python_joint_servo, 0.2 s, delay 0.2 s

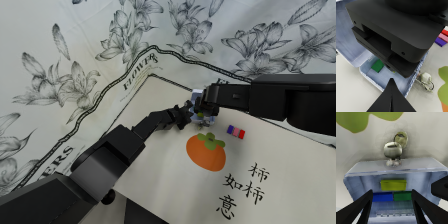R joints -54 17 101 -57 66 45 -30, 579 -152 40, 9 -1 -100, 18 98 0, 60. L joints 26 1 -38 40 -1 -30 4, 565 -90 46, 41 -78 -48, -88 -47 -1, 0. Torso joints 0. Base. Camera 218 27 685, 49 0 -87, 0 -100 0
right.servo_j([-0.946, 0.296, 1.757, -0.987, 1.146, 0.786, -0.530])
right.gripper.move(0.060)
left.servo_j([0.447, 0.022, -0.671, 0.692, -0.026, -0.516, 0.077])
left.gripper.move(0.000)
torso.move(0.000)
base.move(0.000, 0.000, 0.000)

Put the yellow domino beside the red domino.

right.servo_j([-0.946, 0.295, 1.757, -0.982, 1.149, 0.786, -0.530])
right.gripper.move(0.061)
left.servo_j([0.442, 0.021, -0.668, 0.688, -0.024, -0.512, 0.063])
base.move(0.000, 0.000, 0.001)
